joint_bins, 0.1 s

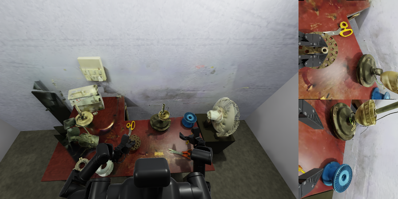R joints 5 -14 -22 -138 11 73 49, 478 -348 121, 78 21 -59, 26 -97 0, 108. L joints -6 47 -11 -141 87 69 47, 399 124 104, 63 -29 -72, -47 -88 -5, 17. Camera -41 23 1160, 66 -4 -75, -4 -100 3

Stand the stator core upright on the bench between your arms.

128 128 128 128 128 128 128 255 130 127 125 123 127 128 130 0
